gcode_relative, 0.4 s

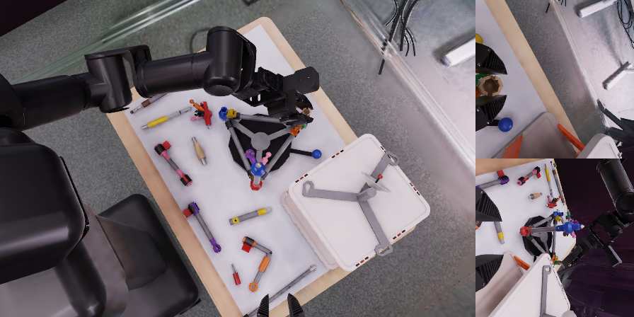R 298 -304 272, 44 77 -46, 87 -50 0, 38. L 623 29 120, 54 -35 -76, -54 -84 1, 25. Camera 270 -193 1102, 13 21 -97, 85 -53 0

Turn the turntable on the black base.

T1 G91 G1 X0.0 Y0.0 Z0.0 A0.0 B0.0 C0.0 S39.9
T2 G91 G1 X-0.1 Y1.2 Z-0.8 A-0.1 B-0.1 C0.2 S46.5
